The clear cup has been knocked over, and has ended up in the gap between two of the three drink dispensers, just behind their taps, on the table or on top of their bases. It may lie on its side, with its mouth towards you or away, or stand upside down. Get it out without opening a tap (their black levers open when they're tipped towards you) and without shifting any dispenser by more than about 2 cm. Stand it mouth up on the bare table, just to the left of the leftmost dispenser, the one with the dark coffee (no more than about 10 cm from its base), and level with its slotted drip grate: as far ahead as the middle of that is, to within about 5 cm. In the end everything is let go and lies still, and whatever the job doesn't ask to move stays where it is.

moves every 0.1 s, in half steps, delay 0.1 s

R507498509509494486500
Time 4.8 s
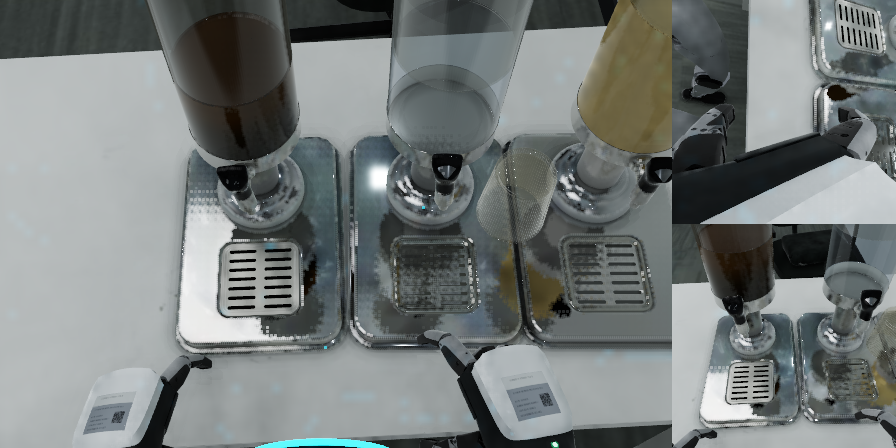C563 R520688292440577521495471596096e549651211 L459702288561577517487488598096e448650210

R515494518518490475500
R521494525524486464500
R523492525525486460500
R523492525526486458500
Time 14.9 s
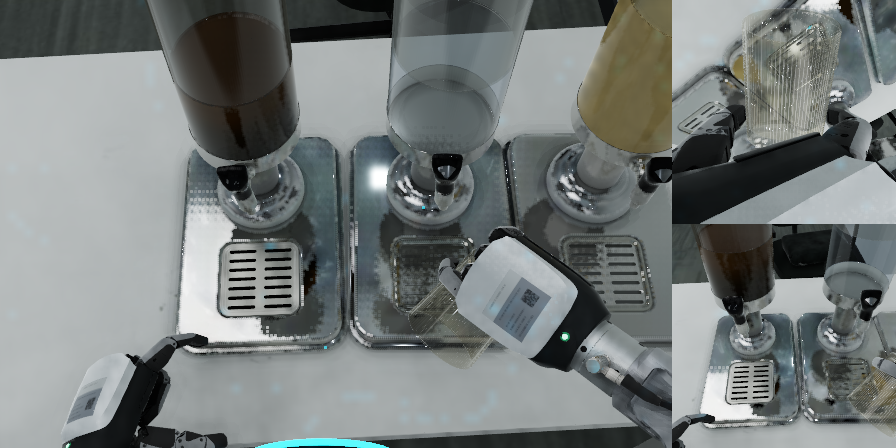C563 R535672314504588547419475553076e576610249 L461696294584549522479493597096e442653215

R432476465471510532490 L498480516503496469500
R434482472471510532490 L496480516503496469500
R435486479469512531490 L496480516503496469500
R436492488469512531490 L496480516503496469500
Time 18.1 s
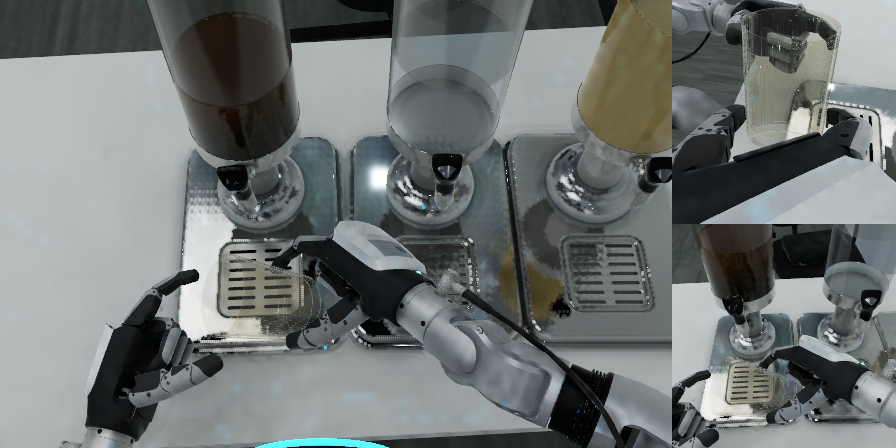C563 R483680316421555473471506596076e565647271 L463678309584459534469515594096e446664230

R494478504508498503490 L501496503
R497486503
R497492501
hold
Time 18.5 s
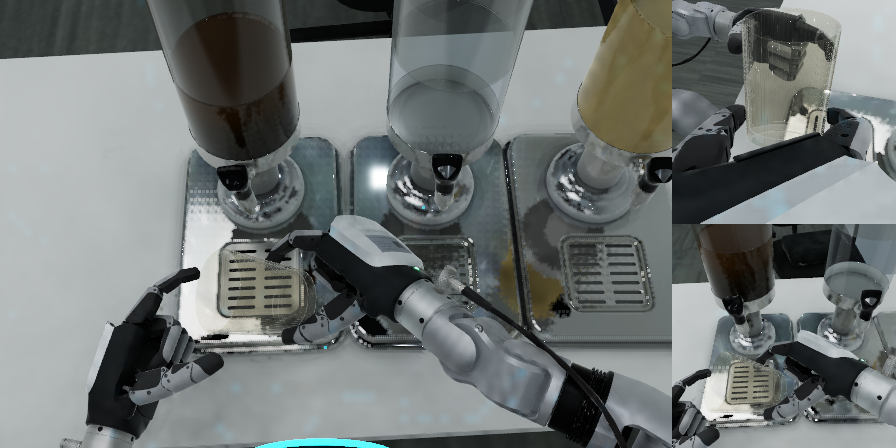C563 R482677316421555474470503595076e565647271 L463678309585458534469514594096e446664230

hold
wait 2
L519496507
L535492510
L536492511
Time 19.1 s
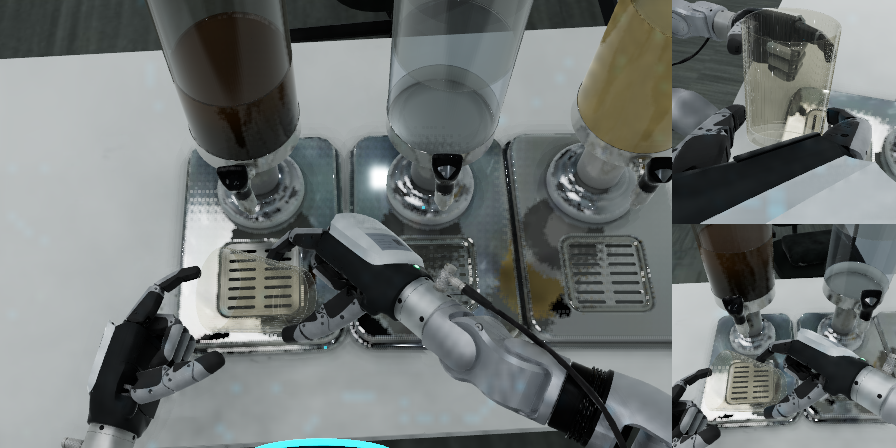C563 R482677317421555474470503595076e565647271 L465677310584458534469514594096e446664230

L533492508
L530494506
L528492506
L524492504
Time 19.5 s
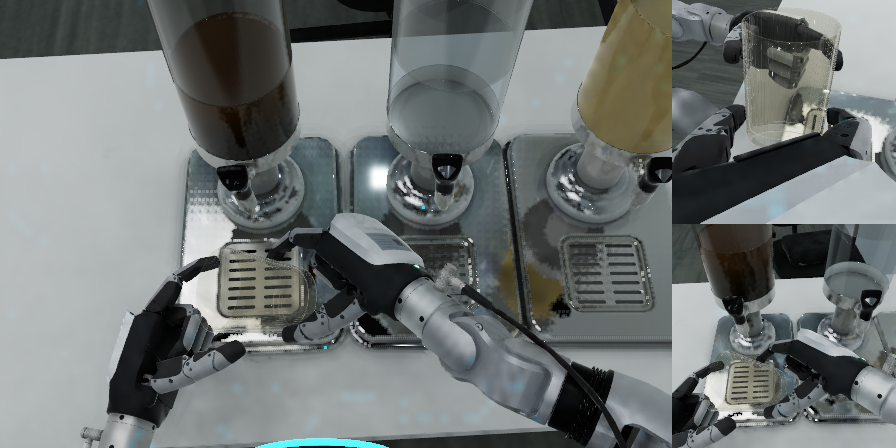C563 R482677317421555474470503595076e565646271 L470676312584458534469514594096e448665229

L520494503
L520494503
L515496501
L515494501
